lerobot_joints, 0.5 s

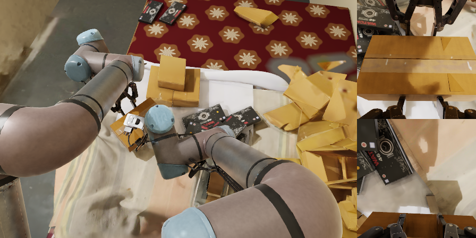R joints 113 -63 114 -160 -86 -22, 511 147 69, 27 20 -94, -71 70 -6, 50. L joints 87 -51 82 -101 -111 -45, 608 245 76, -34 -33 -88, -72 70 2, 49. Camera 113 15 940, 48 3 -88, 7 -100 0
{"right_j1.pos": 113.2, "right_j2.pos": -62.7, "right_j3.pos": 114.0, "right_j4.pos": -160.2, "right_j5.pos": -85.5, "right_j6.pos": -21.6, "right_grip.pos": 57, "left_j1.pos": 86.9, "left_j2.pos": -51.3, "left_j3.pos": 82.4, "left_j4.pos": -100.5, "left_j5.pos": -110.6, "left_j6.pos": -45.0, "left_grip.pos": 56}

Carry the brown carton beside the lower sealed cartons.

{"right_j1.pos": 109.9, "right_j2.pos": -49.9, "right_j3.pos": 91.0, "right_j4.pos": -148.3, "right_j5.pos": -79.3, "right_j6.pos": -49.6, "right_grip.pos": 57, "left_j1.pos": 94.8, "left_j2.pos": -45.6, "left_j3.pos": 74.1, "left_j4.pos": -105.0, "left_j5.pos": -116.1, "left_j6.pos": -63.5, "left_grip.pos": 57}
